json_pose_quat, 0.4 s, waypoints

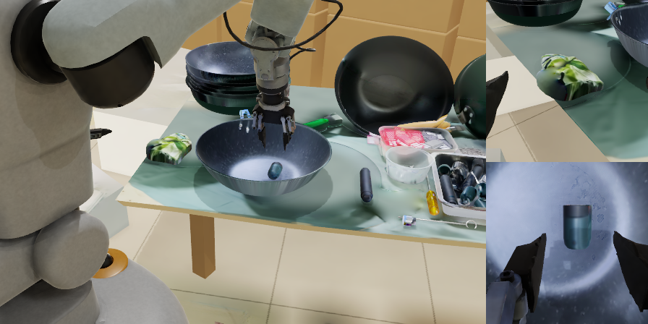R 554 -117 91, 23 7 -97, 32 -95 1, 47. L 307 209 150, 96 -15 -23, -16 -99 -2, 92. Camera -386 -689 674, 71 50 -50, 58 -81 1
{"right": {"position": [0.554, -0.117, 0.091], "rotation": [0.016, -0.980, -0.159, -0.118], "gripper": 0.047}, "left": {"position": [0.307, 0.209, 0.150], "rotation": [0.044, 0.780, -0.069, 0.621], "gripper": 0.092}}

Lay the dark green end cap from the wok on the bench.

{"right": {"position": [0.557, -0.116, 0.026], "rotation": [0.019, -0.980, -0.156, -0.121], "gripper": 0.049}}
